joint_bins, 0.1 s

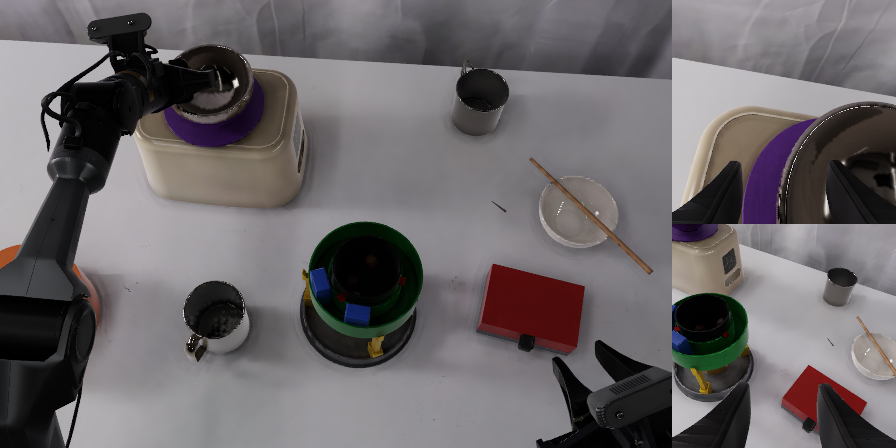R joints 15 36 -53 1 53 -4, 187 -212 335, 79 33 -52, 42 -91 7, 36. L joints -4 119 -105 -7 35 -6, 584 274 205, 72 -6 -69, 8 -98 17, 45. Camera 5 6 981, 43 3 -90, 7 -100 0

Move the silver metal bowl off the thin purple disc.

128 128 128 128 128 128 95 128 127 127 131 131 122 101
